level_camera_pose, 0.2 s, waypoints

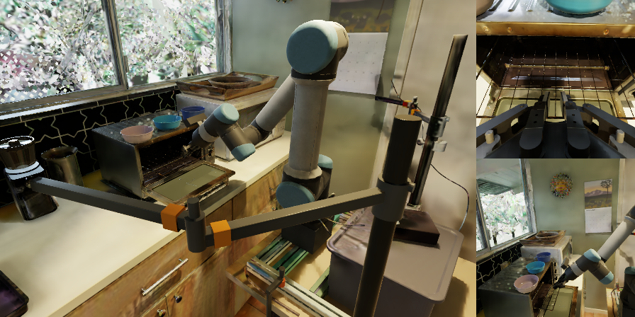R -204 455 1035, -59 68 43, 58 0 81, 17. Camera 642, 0 42 91, 100 0 0
R449614509441568543558500581017

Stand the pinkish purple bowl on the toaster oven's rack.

R449609509449578536557500582017
